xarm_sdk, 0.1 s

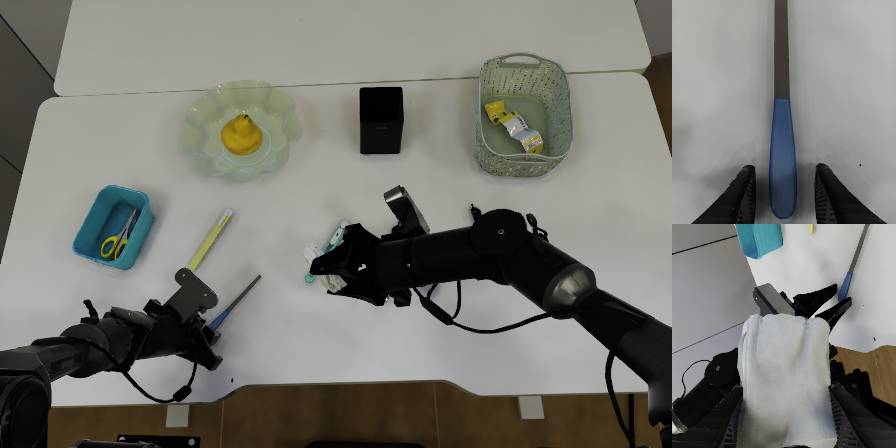R 233 48 227, 1 88 -48, -30 -46 -84, 37. L 204 258 15, 27 -21 -94, -61 -79 0, 28. Camera 8 1 887, 41 6 -91, 4 -100 -5
right.set_servo_cartesian([232.7, 48.1, 227.2, -120.0, 15.1, -8.9])
right.set_gripper_position(314)
left.set_servo_cartesian([204.4, 258.1, 15.2, 179.7, -19.7, -37.4])
left.set_gripper_position(236)

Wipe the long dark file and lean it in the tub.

right.set_gripper_position(0)
left.set_servo_cartesian([203.6, 258.0, 8.4, 178.9, -18.2, -37.3])
left.set_gripper_position(190)
